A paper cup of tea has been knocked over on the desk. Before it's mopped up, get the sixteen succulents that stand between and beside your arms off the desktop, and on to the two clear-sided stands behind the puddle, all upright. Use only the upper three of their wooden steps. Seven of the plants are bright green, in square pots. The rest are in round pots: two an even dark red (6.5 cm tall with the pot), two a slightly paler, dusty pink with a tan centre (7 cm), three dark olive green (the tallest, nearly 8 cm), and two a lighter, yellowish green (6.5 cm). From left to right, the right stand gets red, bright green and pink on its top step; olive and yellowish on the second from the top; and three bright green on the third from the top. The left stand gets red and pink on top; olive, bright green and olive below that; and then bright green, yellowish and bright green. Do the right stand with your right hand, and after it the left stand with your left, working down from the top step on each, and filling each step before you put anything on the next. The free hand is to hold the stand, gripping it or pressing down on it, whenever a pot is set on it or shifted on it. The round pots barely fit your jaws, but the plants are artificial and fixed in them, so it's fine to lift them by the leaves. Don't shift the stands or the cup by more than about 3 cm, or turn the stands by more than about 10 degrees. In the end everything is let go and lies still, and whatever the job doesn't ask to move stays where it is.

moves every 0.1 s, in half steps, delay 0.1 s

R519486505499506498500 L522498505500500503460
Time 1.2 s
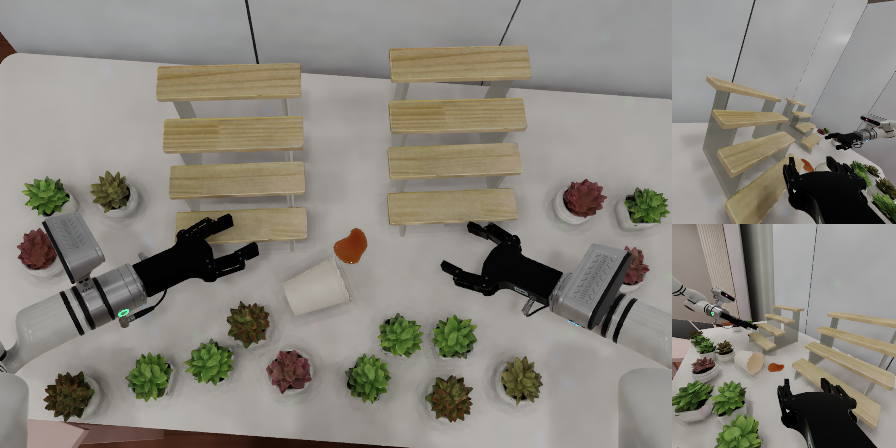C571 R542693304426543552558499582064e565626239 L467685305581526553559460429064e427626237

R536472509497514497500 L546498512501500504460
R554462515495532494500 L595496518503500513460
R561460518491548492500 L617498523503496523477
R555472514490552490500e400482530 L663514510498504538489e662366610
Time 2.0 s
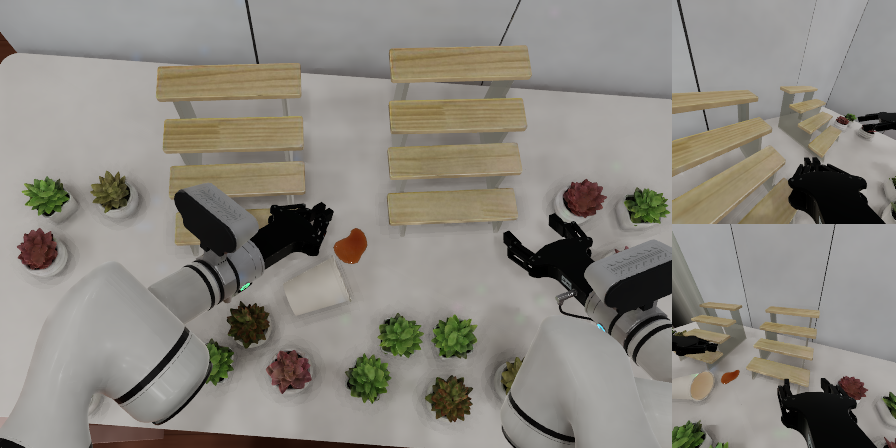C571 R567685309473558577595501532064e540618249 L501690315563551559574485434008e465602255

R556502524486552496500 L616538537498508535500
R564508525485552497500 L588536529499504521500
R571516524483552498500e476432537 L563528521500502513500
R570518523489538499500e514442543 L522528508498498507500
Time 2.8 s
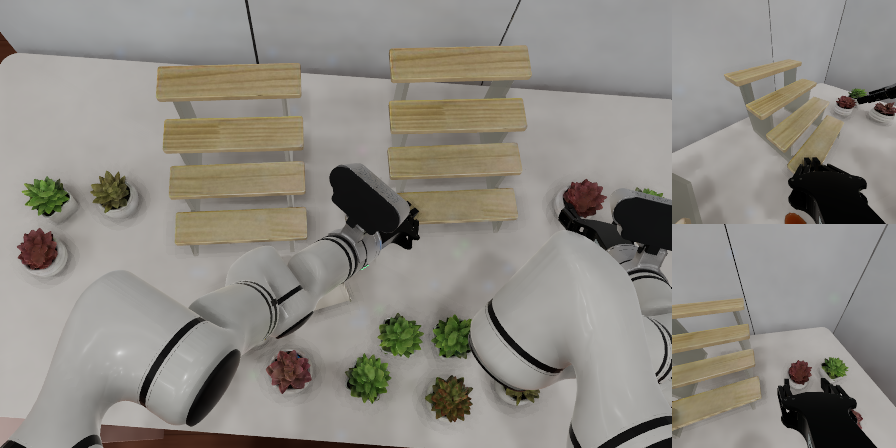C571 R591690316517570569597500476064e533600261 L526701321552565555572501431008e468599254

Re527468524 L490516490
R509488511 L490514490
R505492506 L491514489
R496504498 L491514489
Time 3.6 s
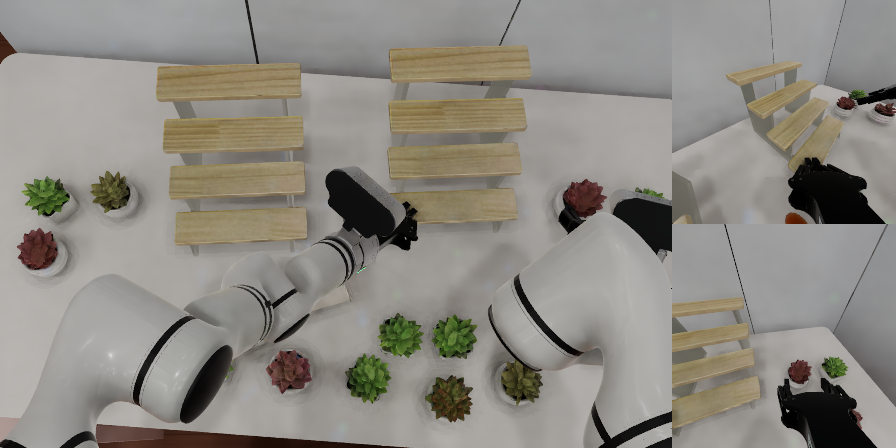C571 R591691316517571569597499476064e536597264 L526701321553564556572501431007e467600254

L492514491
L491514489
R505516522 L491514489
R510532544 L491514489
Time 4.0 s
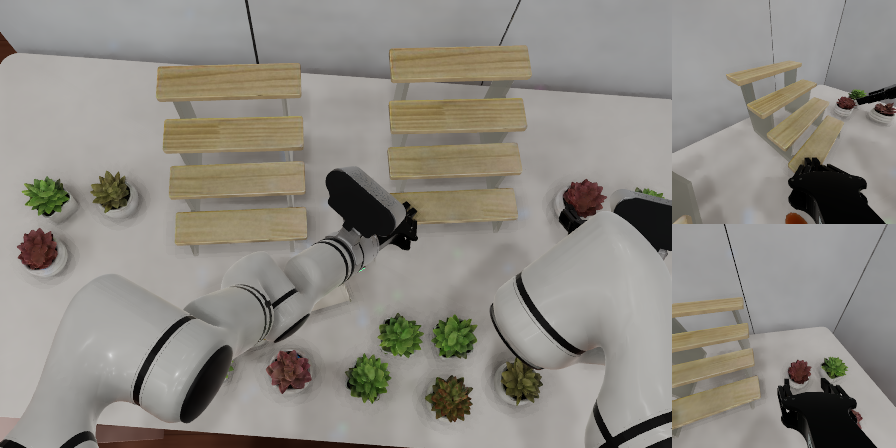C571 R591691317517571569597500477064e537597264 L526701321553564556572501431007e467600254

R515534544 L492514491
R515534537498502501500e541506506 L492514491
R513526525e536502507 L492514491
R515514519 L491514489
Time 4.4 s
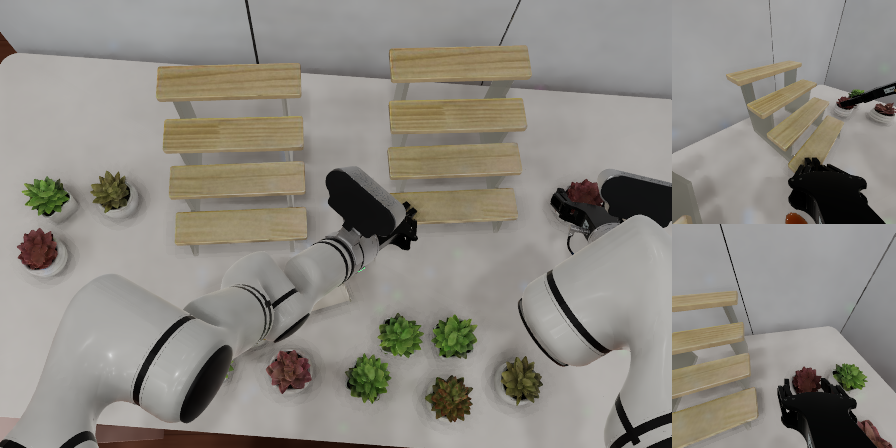C571 R592698326516571569597500477064e543599264 L526701321553564556572501431006e467600254

R509508508500502500460 L491514489
R503502500500500500460 L491514489
R503500497500500500460 L492514491
R503500497500500500460 L492514491
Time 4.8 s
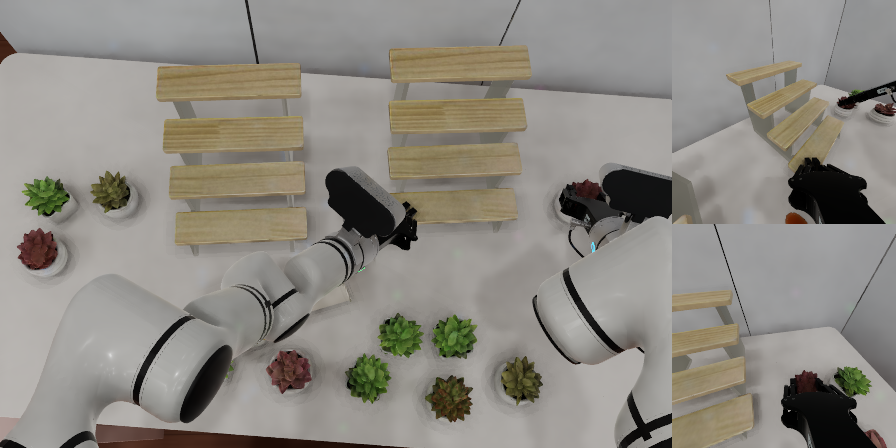C571 R593699327516571569597500476041e545599264 L526701321553564556572501431006e467600254

R503500497500502500460 L491514489
R502500499500502500460 L491514489
L491514489
L492514491
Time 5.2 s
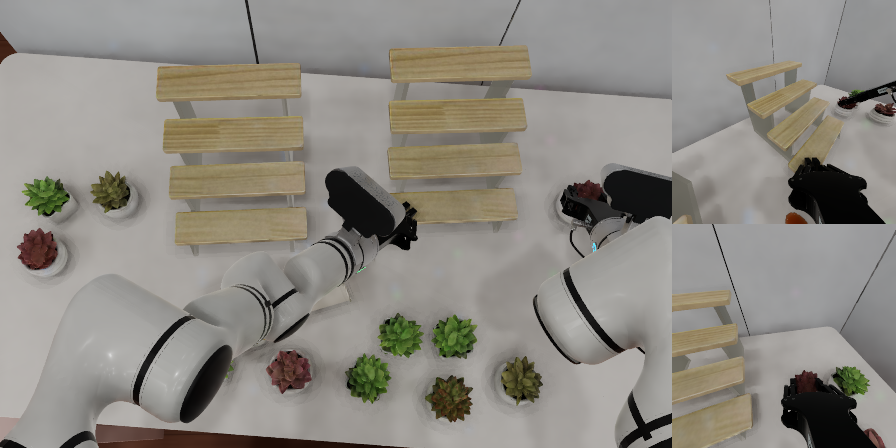C571 R594699327517571568597500476041e545598265 L526701321553564556572501431006e467600254

L492514491
L491514489
R494474499 L491514489
R492448499 L492514491
R468412518502492499490 L492514491
R448390525503488500490 L491514489
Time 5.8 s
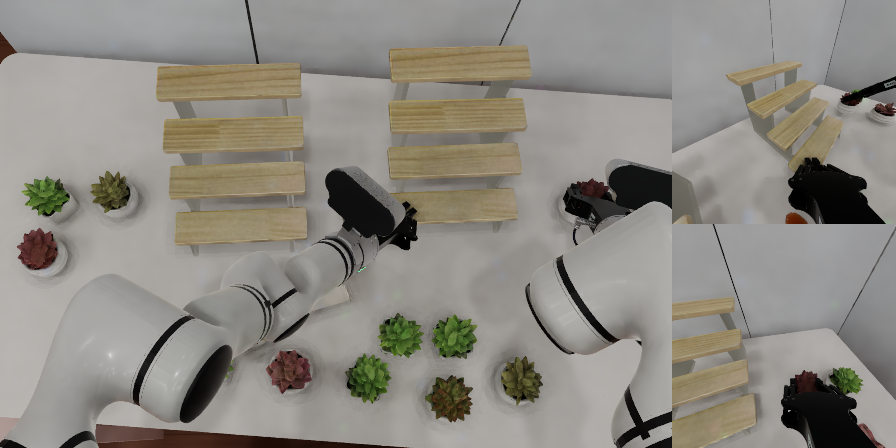C571 R592693326517572568597500476041e541593266 L526701321553564556572501431006e467600254

R424384536504482502490 L491514489
R412390538503480500490 L491514489
R404398544503476500490 L492514491
R401402547503472500490 L492514491
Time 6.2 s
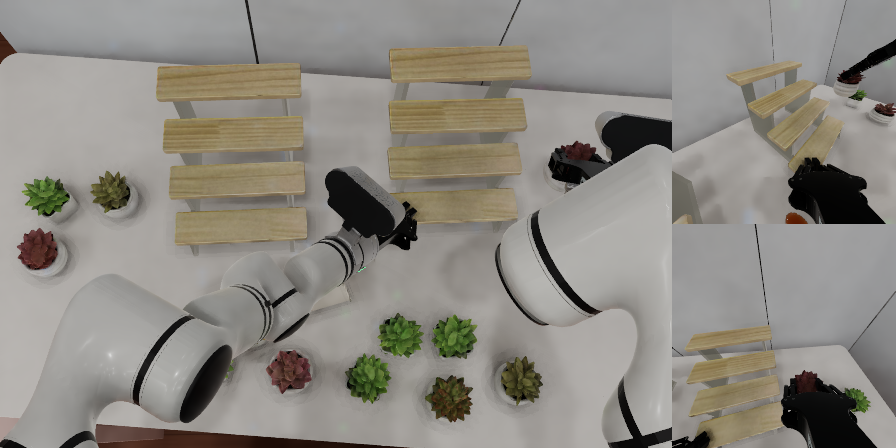C571 R574669332507571570600500490041e531574266 L526701321553564556572501431006e467600254

R399412554502472499490 L491514489
R399420559502472499490 L491514489
R392432567503472500490 L492514491
R395444570503474500490 L492514491
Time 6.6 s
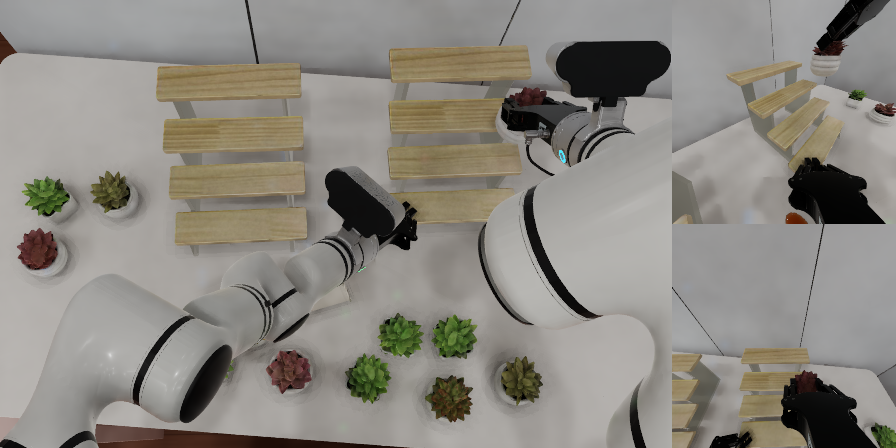C571 R556656342494571570600501508041e525562264 L526701321553564556572501431007e467600254

R394464573502478499490 L491514489
R394476576502482499490 L491514489
R411494562502488496490 L491514489
R432508550502494496490e488534502 L494514489
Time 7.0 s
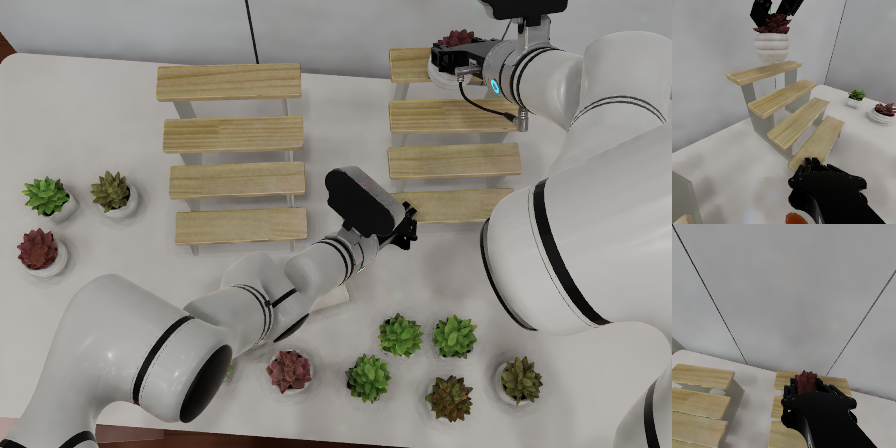C571 R531649359483570569598502522041e524559262 L526701321553564556572501431007e467600254

R455522534 L494514489
R471526521 L491514489
R490526510 L491514489
R495522507 L494514489
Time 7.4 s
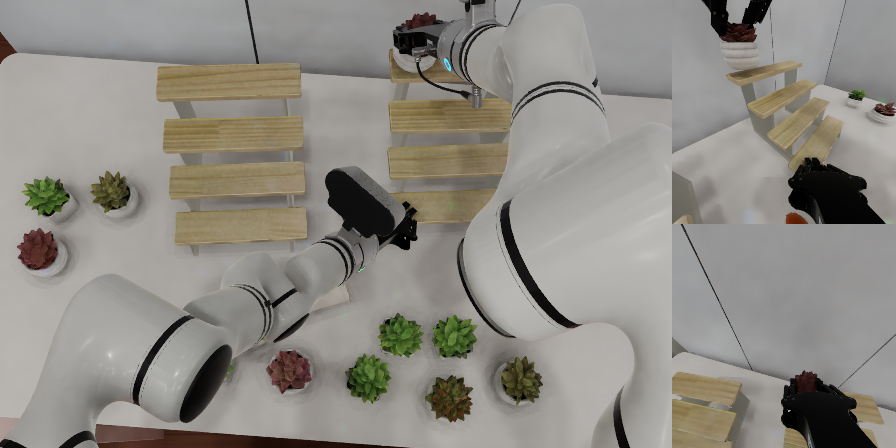C571 R523653364483570569597501523041e523565263 L526701321553564556572501431007e467600254

R501512504 L494514489
R501504502 L492514491
L493514488
L493514488
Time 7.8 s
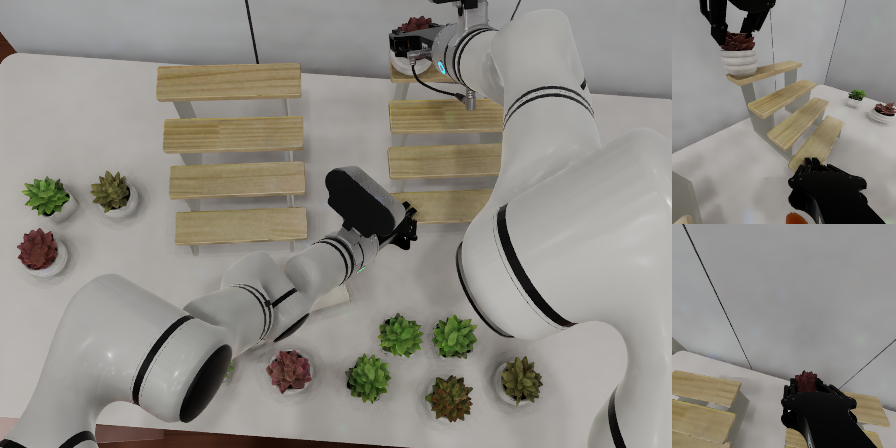C571 R523654364483570569597501523041e524566263 L526701321553564556572501431006e467600254

L494514489
L494514489
L493514488
L493514488
L494514489
L494514489
R502500499499500498524 L493514488
R502500499499500498524 L493514488
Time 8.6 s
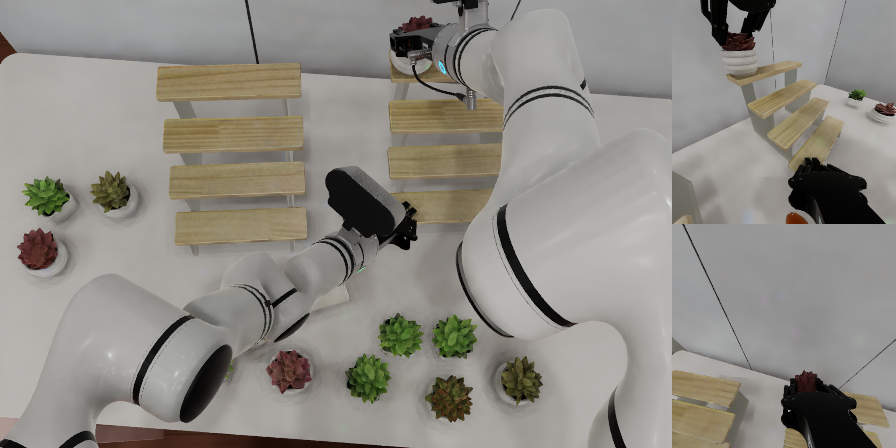C571 R524654364484571569597500523042e524566263 L526701321553564556572501431007e467600254

R501490489500500500521 L494514489
R502480480500500500506 L494514489
R515474465 L494514489
R526472450 L493514488
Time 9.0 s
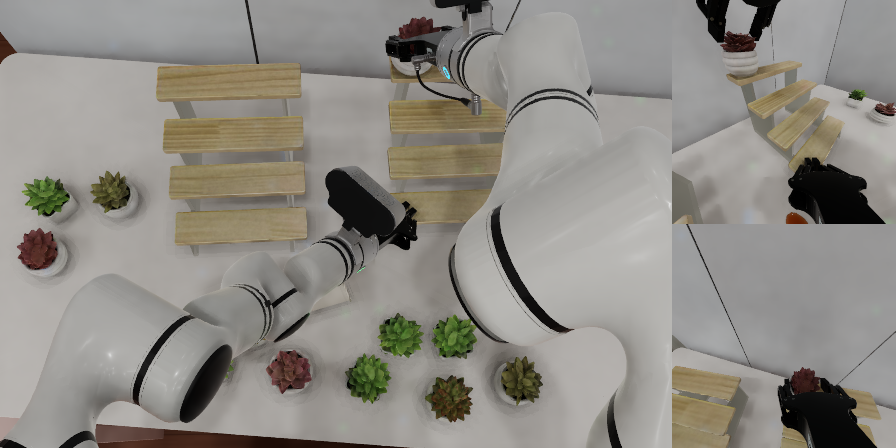C571 R526652359484571568597498524063e522563262 L526701321553564556572501431007e467600254

R560494441501506504500 L493514488
R583514437501506504500 L493514488
R606538434499512506500 L494514489
R610546439499512506500 L494514489
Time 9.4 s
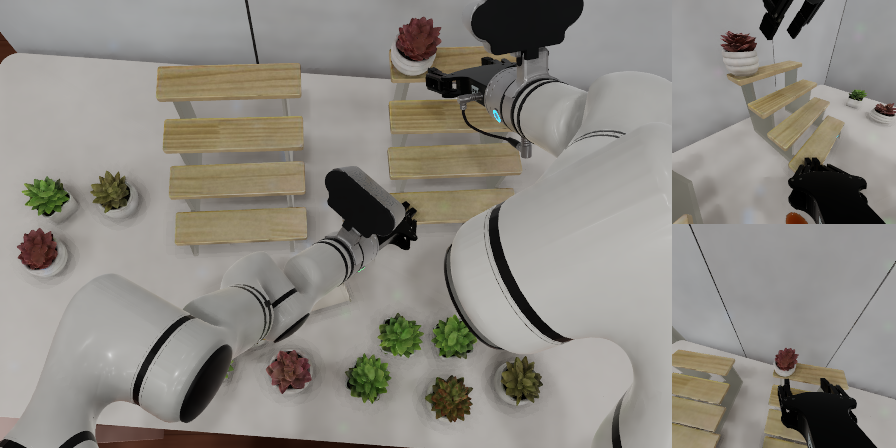C571 R542655347486570570598499521063e523562262 L526701321553564556572501431007e467600254

R615554442498512504500 L494514489
R615556445497512503500e555560530 L493514488
R619556447498512501500e564564525 L493514488
R614562443498510501500 L494514489
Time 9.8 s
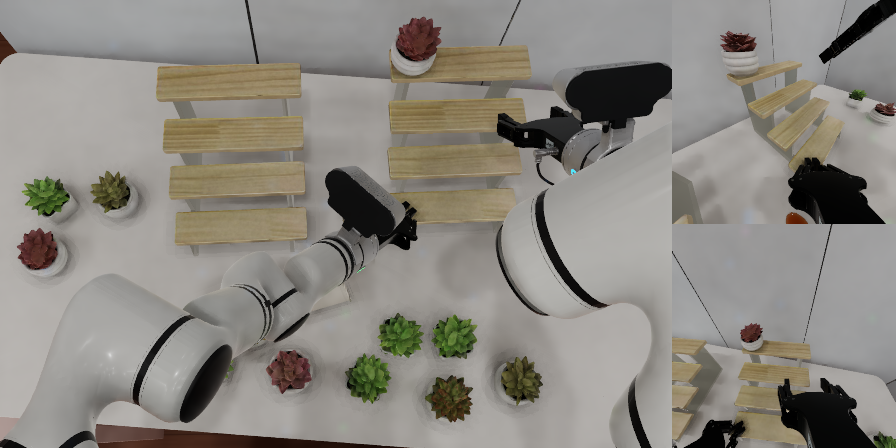C571 R563663337490570570599499516063e532571267 L526701321553564556572501431007e467600254

R620562441498514504500 L494514489
R622556447500514503500 L493514488
R622558447500512503500 L493514488
R622558447500512503500 L493514488
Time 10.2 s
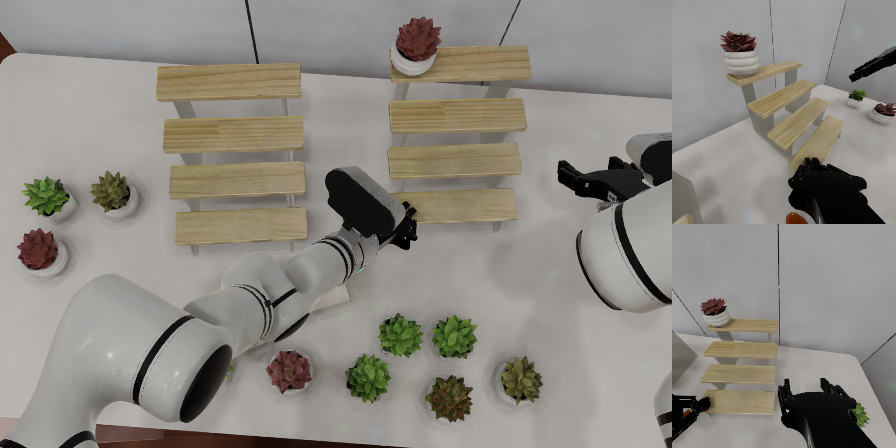C571 R586676327494570571600499509063e549583269 L526701321553564556572501431007e467600254

R625558445498510501500 L494514489
R621556446498508501500 L494514489
R600546452498506501500 L494514489
R580536458498506501500e562544459 L493514488
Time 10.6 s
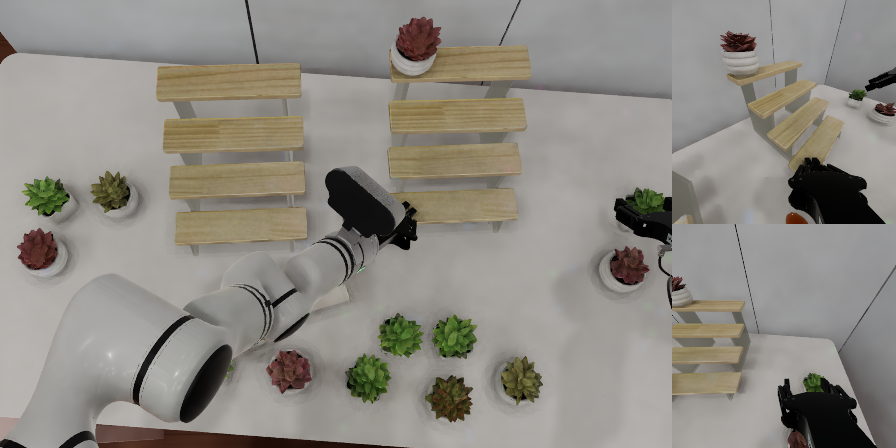C571 R609687317498570571600499504063e569595264 L526701321553564556572501431007e467600254

R542518479e529526476 L493514488
R512508490 L493514488
L494514489
L494514489
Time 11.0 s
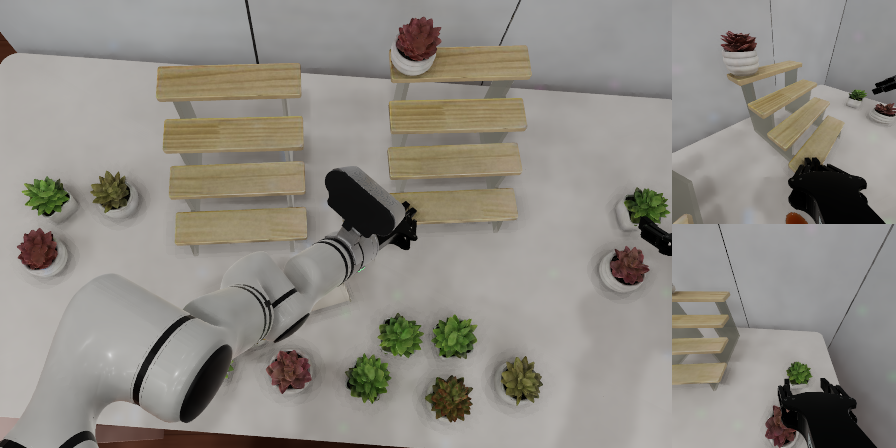C571 R618690313499570571600499502063e575600260 L526701321553564556572501431007e467600254

L494514489
L493514488
L493514488
L494514489
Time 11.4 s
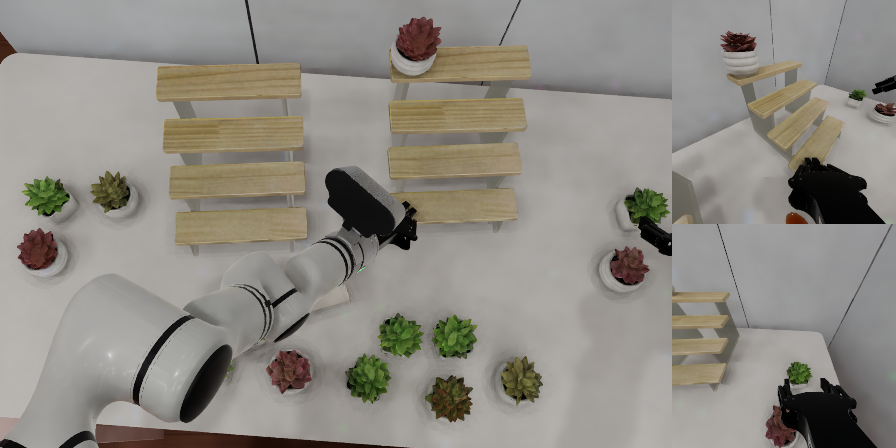C571 R617691313499570571600500502063e576600260 L526701321553564556572501431007e467600254

L494514489
L493514488
L493514488
R499516521 L493514488
R498532542 L494514489
R497538544 L494514489
R496540537 L494514489
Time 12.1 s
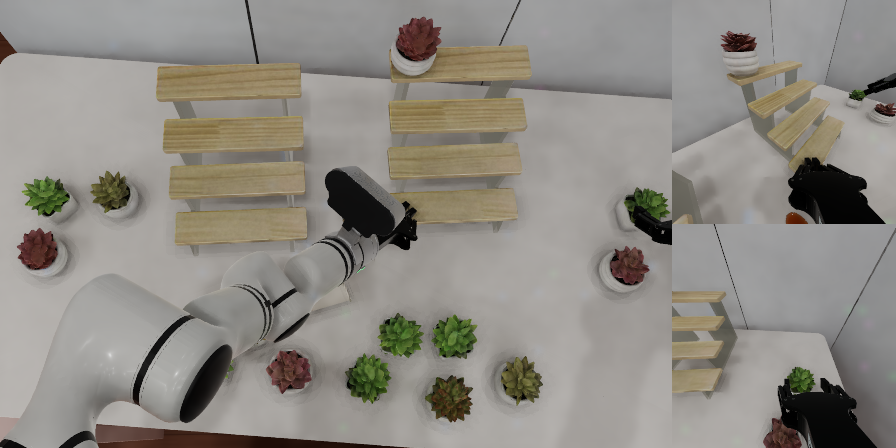C571 R617694320499570571600500502063e576602258 L526701321553564556572501431007e467600254

R497532525 L493514488
R499524514 L493514488
R501512504497500500460 L493514488
R499506498497500500460 L494514489
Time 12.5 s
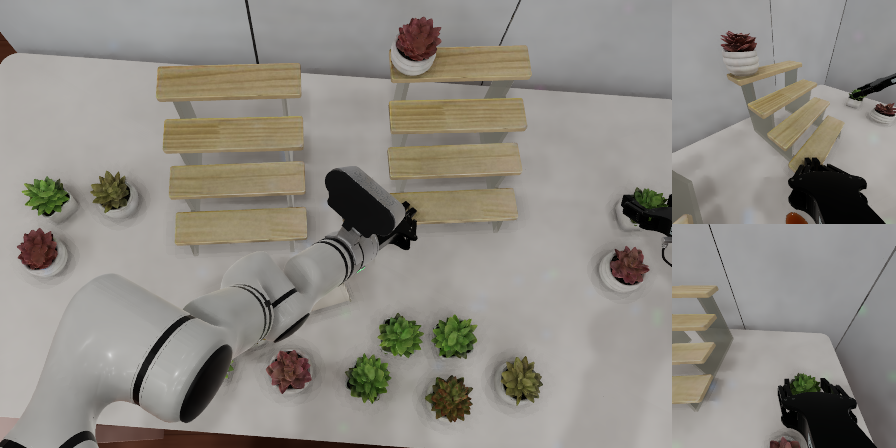C571 R617699325499570571600500502057e579605255 L526701321553564556572501431007e467600254

R499502498500500500460 L494514489
R500500500500500500460 L493514488
R500500500500500500460 L493514488
R498500501500500500460 L494514489
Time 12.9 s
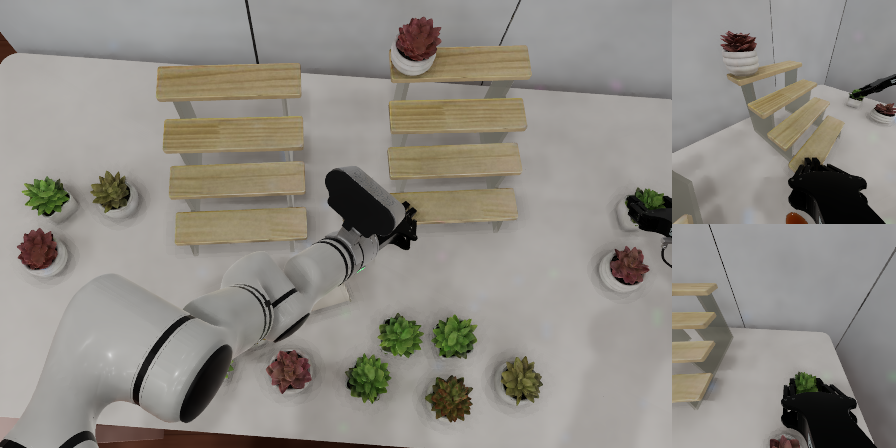C571 R617699325499571571600500502043e579605255 L526701321553564556572501431007e467600254

L494514489
L494514489
L494514489
L494514489
R496474501 L494514489
R490446503 L494514489
R459410526 L493514488
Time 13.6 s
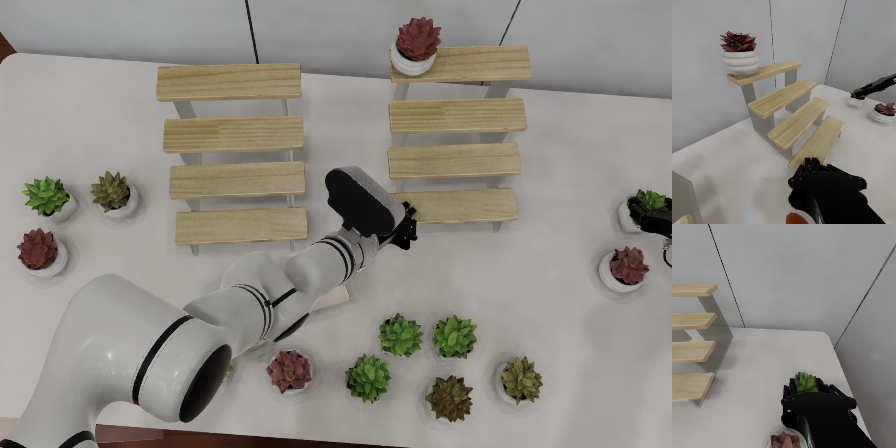C571 R617697324499572570600500501043e576602258 L526701321553564556572501431006e467600254

R436390539 L493514488
R408390555 L494514489
R397400558 L494514489
R389408557 L493514488
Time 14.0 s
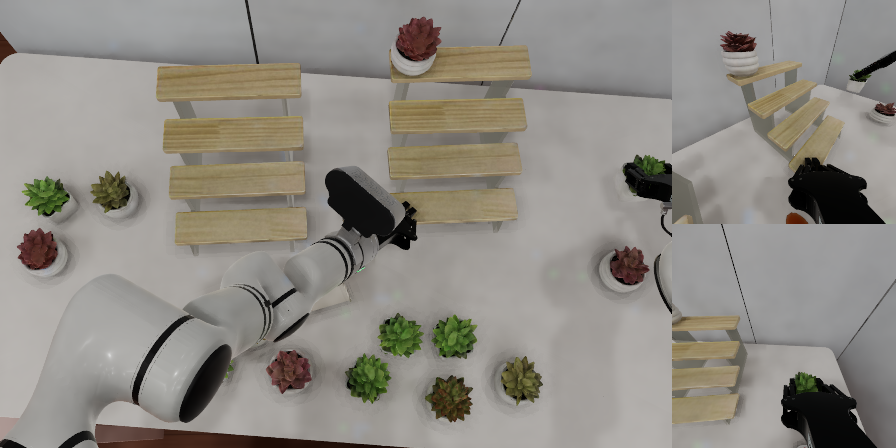C571 R604677330500571570600500501043e560587268 L526701321553564556572501431006e467600254

R391410556 L493514488
R388416555e390444492 L494514489
R386422557e394450481 L494514489
R379436557 L493514488
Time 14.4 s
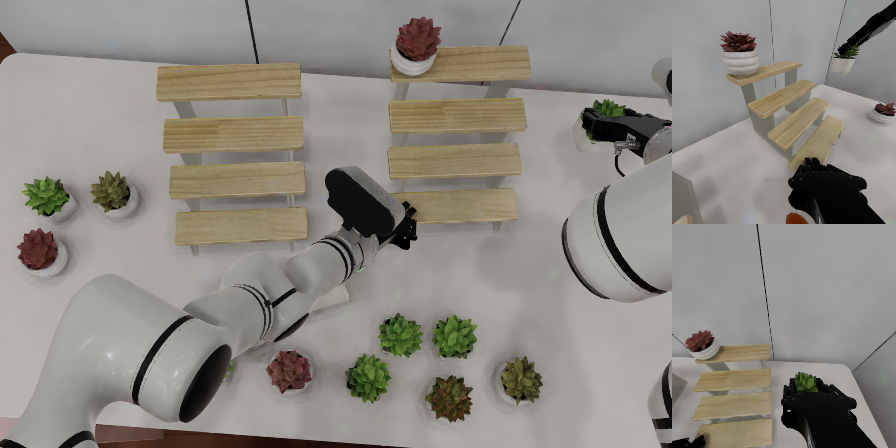C571 R583660341499571570600501500043e539574269 L526701321553564556572501431006e467600254

R380442562 L493514488
R378458569 L494514489
R376472573 L494514489
R396494562 L493514488
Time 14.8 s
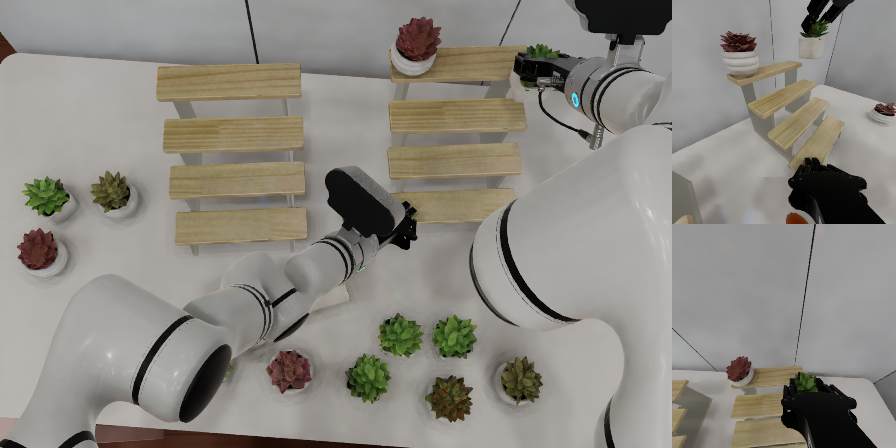C571 R555650355499571570600502500043e524567264 L526701321553564556572501431006e467600254

R415506554 L493514488
R447518536 L494514489
R466522525 L494514489
R487524513 L493514488
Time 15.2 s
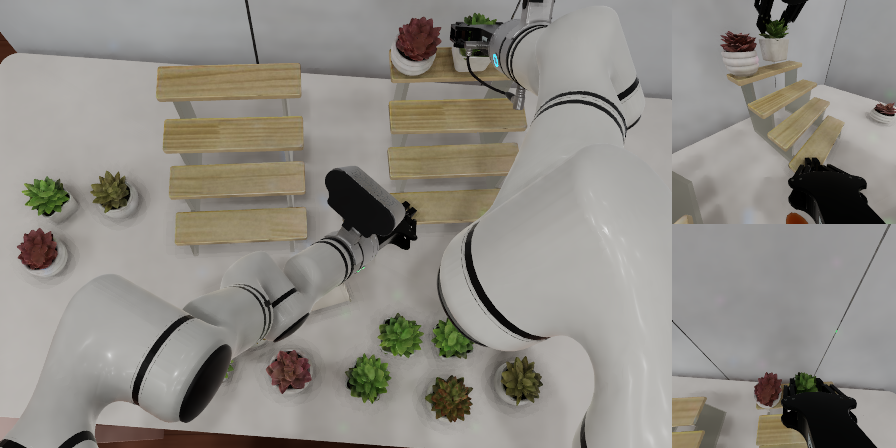C571 R543651364498571571600501502043e521568262 L526701321553564556572501431006e467600254

R492524506 L493514488
R498514501 L493514488
R500506500 L494514489
L494514489
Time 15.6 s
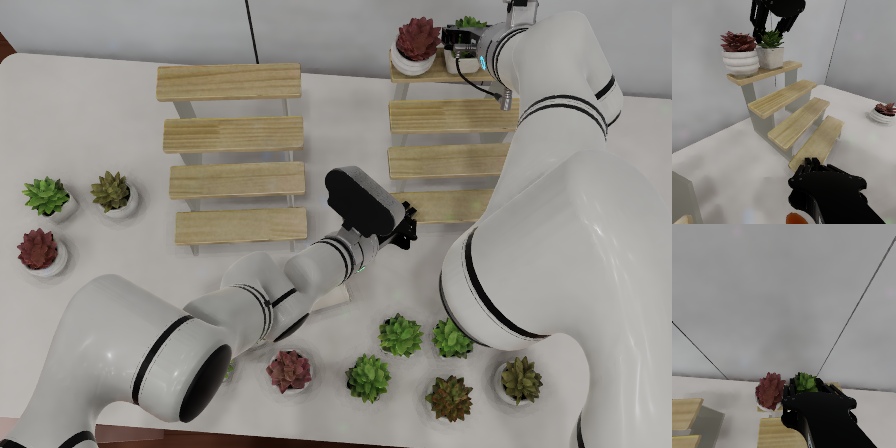C571 R541654365498571571600500502043e522571263 L526701321553564556572501431006e467600254

L493514488
L493514488
L494514489
L494514489
L493514488
R502502499500500500520 L493514488
R502500499500500500520 L493514488
R501492489500500500517 L494514489
R499482480 L494514489
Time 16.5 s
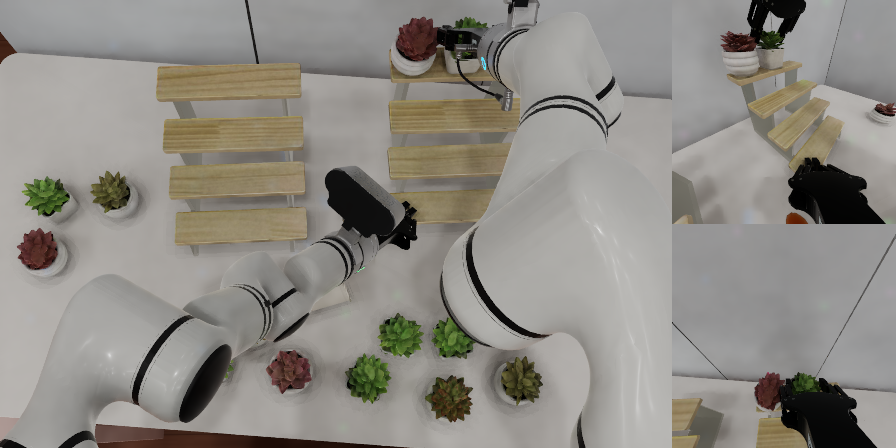C571 R542654365499571571600499502060e521571262 L526701321553564556572501431006e467600254

R501474463 L493514488
R507474448 L493514488
R530496432 L493514488
R551518420 L494514489
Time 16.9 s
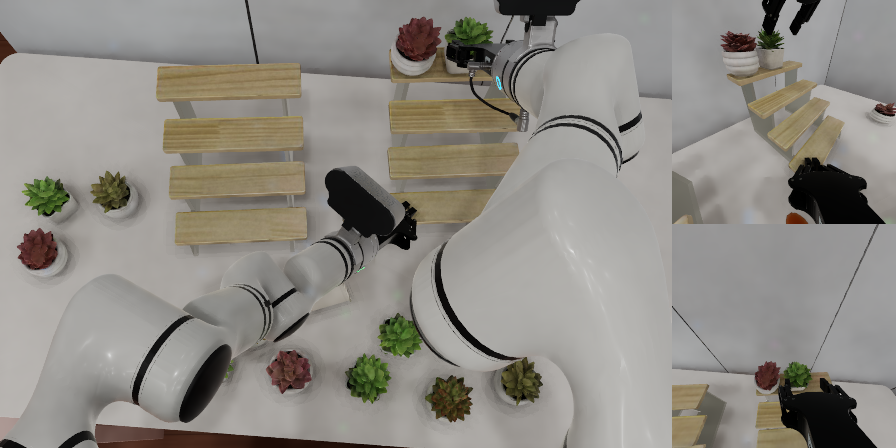C571 R545651355499571570600499503061e517568260 L526701321553564556572501431006e467600254

R571538413 L494514489
R575548415 L493514488
R581554413e537540524 L493514488
R584554413e554540531 L493514488
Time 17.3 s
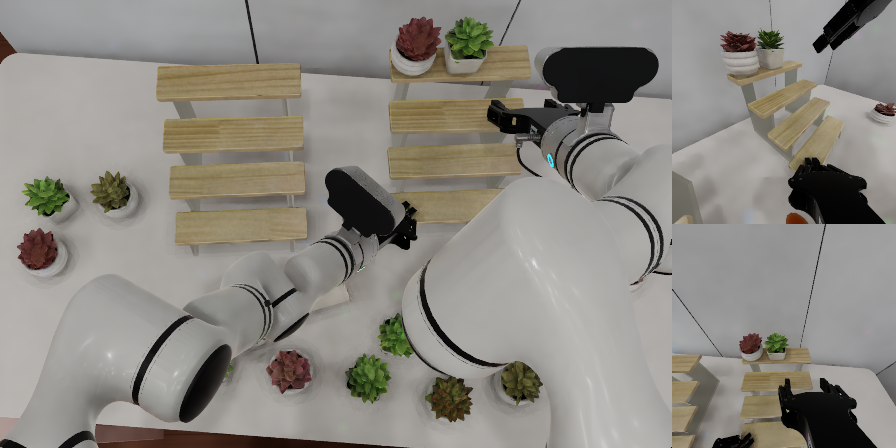C571 R559659337498571571600499504061e518574260 L526701321553564556572501431006e467600254

R592552417 L494514489
R595552417 L494514489
R595554415 L493514488
R595554415 L493514488
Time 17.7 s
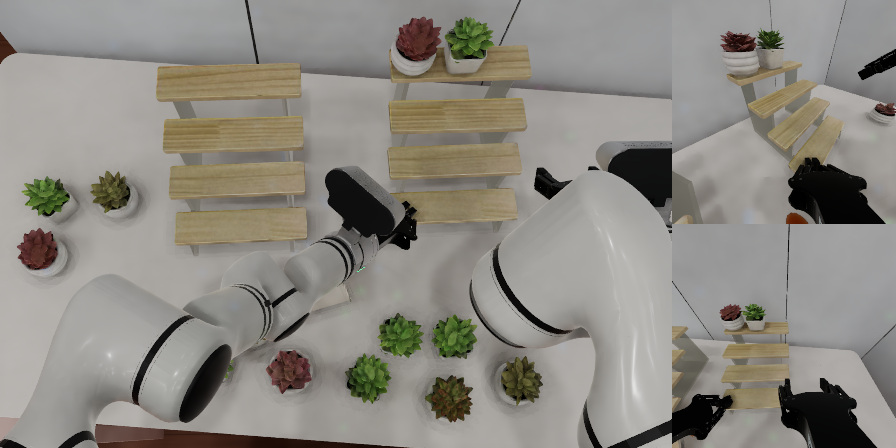C571 R576671320497571571600500504061e532585265 L526701321553564556572501431006e467600254

R595554415 L493514488
R594554416 L494514489
R595554415 L494514489
R595552415 L493514488
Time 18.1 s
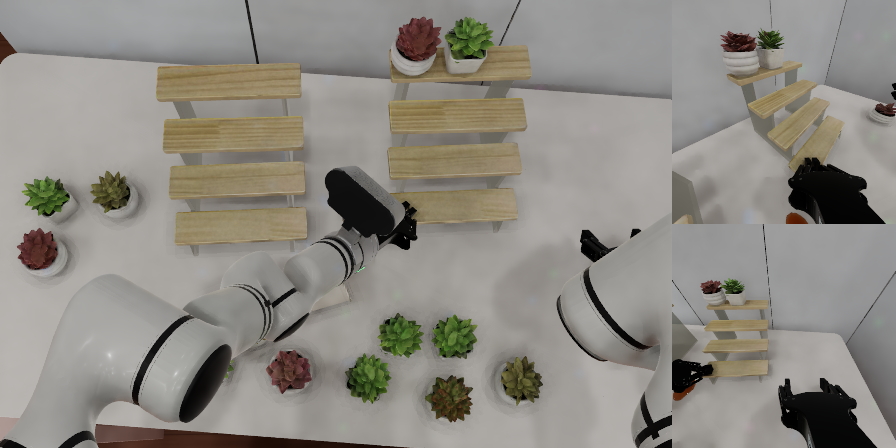C571 R593682303497571571600500504061e551600264 L526701321553564556572501431006e467600254

R580542430 L493514488
R564532445 L493514488
R534512475 L494514489
R516500492 L494514489
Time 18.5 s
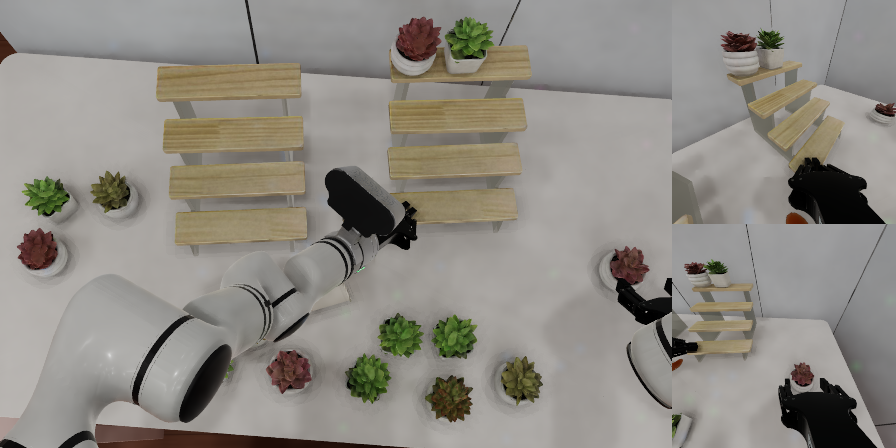C571 R607691289498571570600501502061e567609257 L526701321553564556572501431006e467600254

R505494506 L493514488
R507494505 L493514488
R507494505 L493514488
R504494505 L494514489
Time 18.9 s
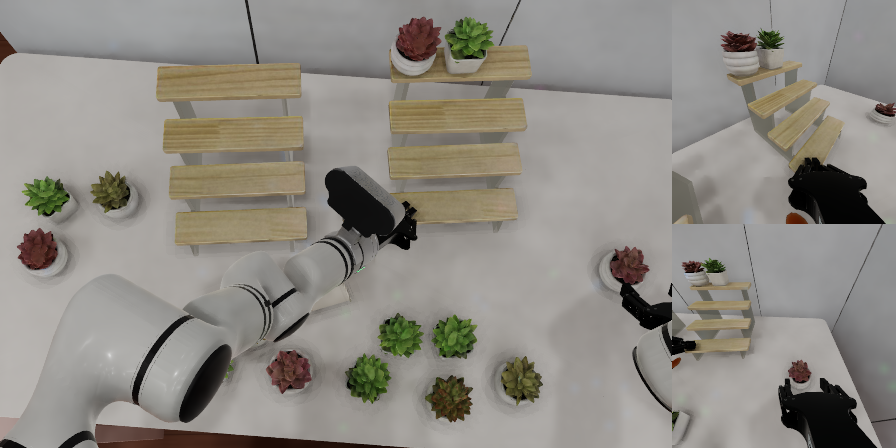C571 R607691289498571570600500502061e568610256 L526701321553564556572501431006e467600254

R503496503 L494514489
L493514488
L493514488
L493514488
L494514489
R499516521 L494514489
R497532544 L493514488
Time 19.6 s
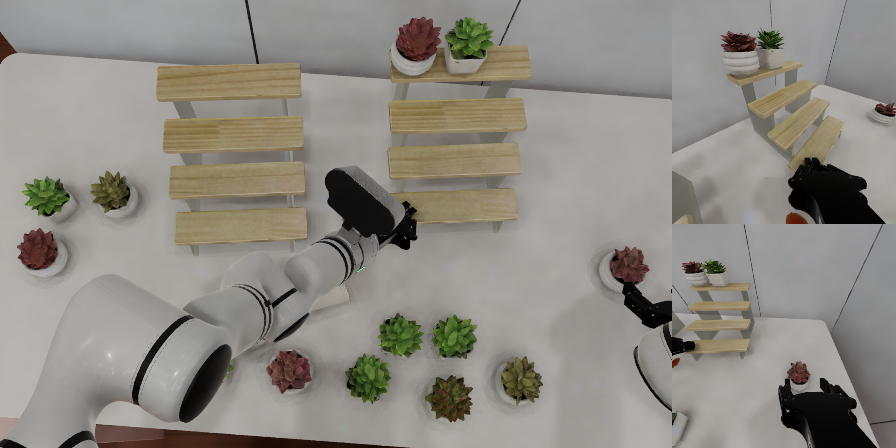C571 R608691290499571571600499502061e568610257 L526701321553564556572501431006e467600254

R494538549 L493514488
R493538542 L493514488
R496530529 L494514489
R494522518 L494514489
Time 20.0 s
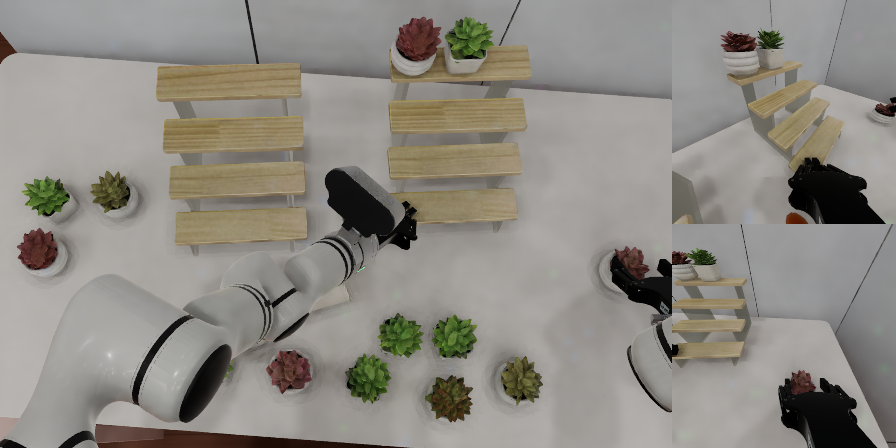C571 R608697300499570571600499503061e567610257 L526701321553564556572501431006e467600254

R497512505498502501460 L493514488
R496506501498502501460 L493514488
R496504498498500501460 L493514488
R496504498498500501460 L493514488
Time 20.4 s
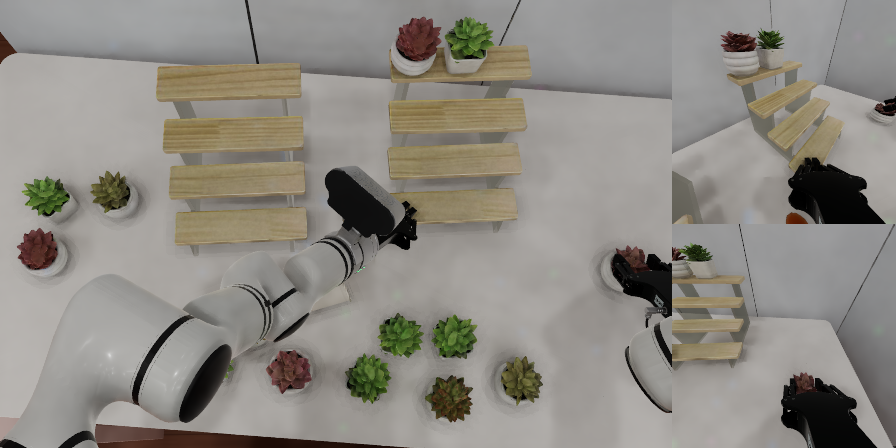C571 R608699302499570571600499502043e566610257 L526701321553564556572501431006e467600254

R496504498498500501460 L494514489
R495504497498500501460 L494514489
R497504497 L493514488
R497504497 L493514488
R497502497 L493514488
R497502497 L494514489
R497502497 L494514489
R497502497 L493514488
R494476502 L493514488
R492450506 L493514488
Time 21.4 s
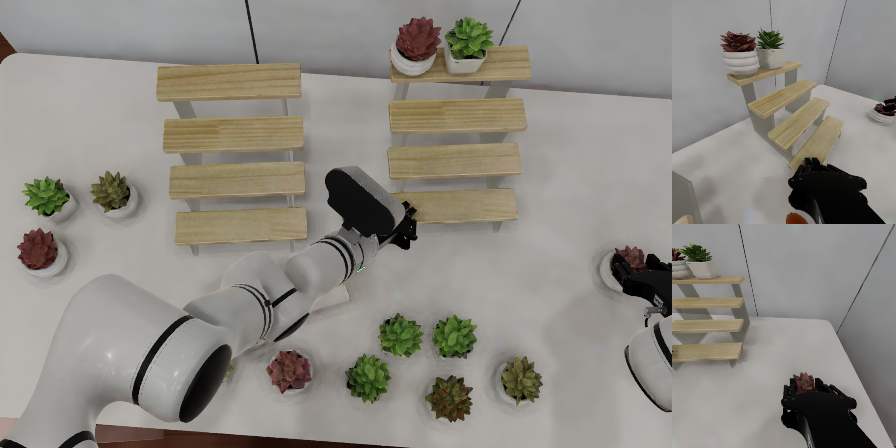C571 R607699301499571570600500502043e566609258 L526701321553564556572501431006e467600254

R479412540 L494514489
R468392565506498498490 L494514489
R447390590507492499490 L493514488
R441398595504492499490 L493514488
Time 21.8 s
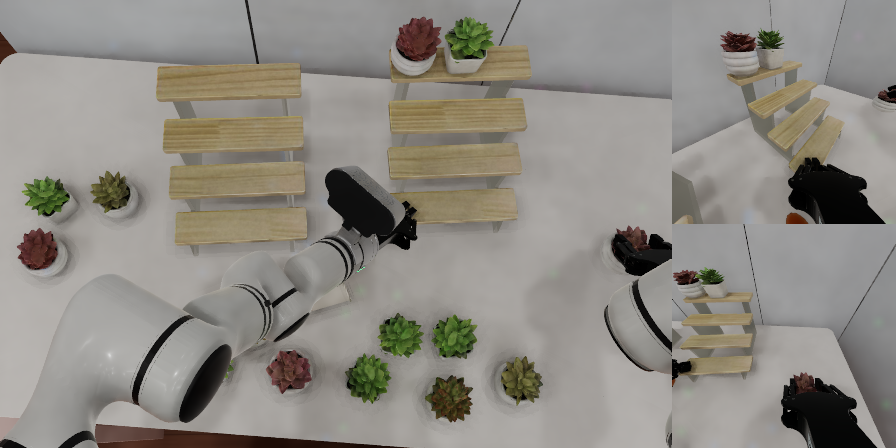C571 R601684307498572569600501503043e557600264 L526701321553564556572501431006e467600254

R436404599506492498490 L493514488
R434406600506492498490 L494514489
R433410598504490499490 L494514489
R432414600504490499490e442448498 L493514488
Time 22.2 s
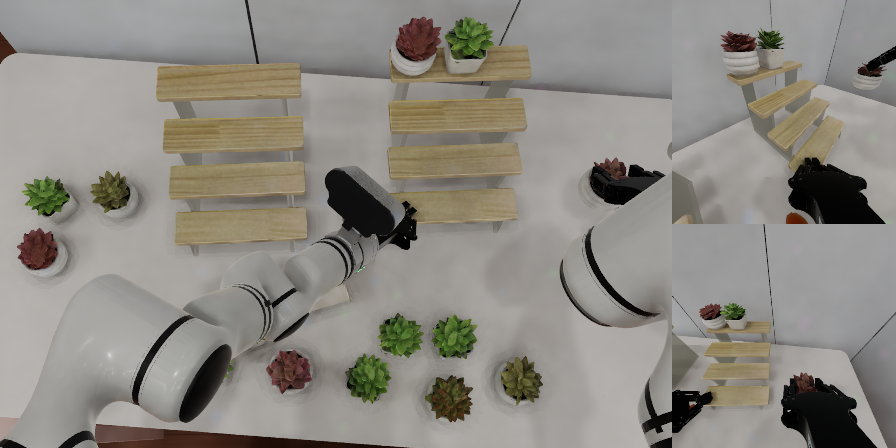C571 R586665327493572569600501509043e543584268 L526701321553564556572501431006e467600254

R430420604506492498490e447458495 L493514488
R420430604504490499490 L493514488
R418446608504490499490 L493514488
R423454612504492499490 L494514489
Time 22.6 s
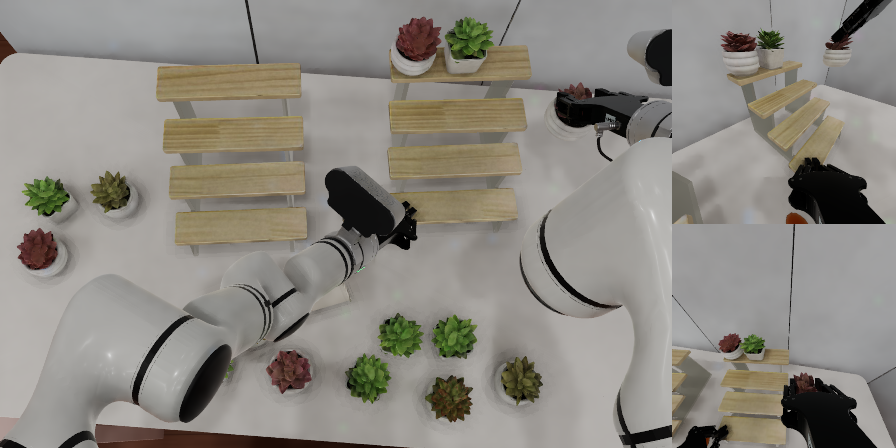C571 R571653348490572569599501514043e535577268 L526701321553564556572501431006e467600254

R438478595 L494514489
R449492580 L493514488
R472508554 L493514488
R482514535 L493514488
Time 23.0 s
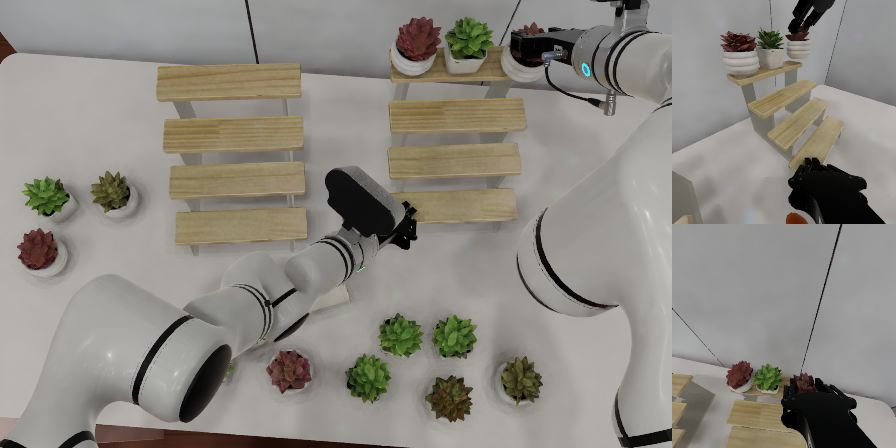C571 R560651362488571569599501516043e534576268 L526701321553564556572501431006e467600254

R495516519 L494514489
R497512513 L494514489
R501506507 L493514488
L493514488
